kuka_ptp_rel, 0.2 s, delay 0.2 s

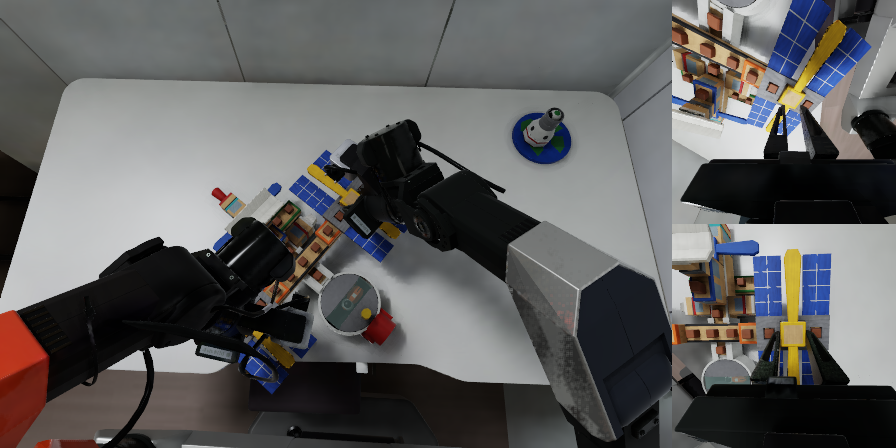R joints 33 132 -100 22 8 -17, 417 10 105, 32 42 -85, 81 -58 2, 31. L joints -40 103 -66 49 2 58, 212 161 131, 0 1 -100, -99 13 0, 19. Camera 178 23 690, 32 2 -95, 8 -100 0

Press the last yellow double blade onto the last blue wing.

R: PTP_REL {A1 -0.07, A2 0.17, A3 -0.69, A4 0.59, A5 0.41, A6 -0.03}
R: GRIP(43.3)
L: GRIP(19.1)
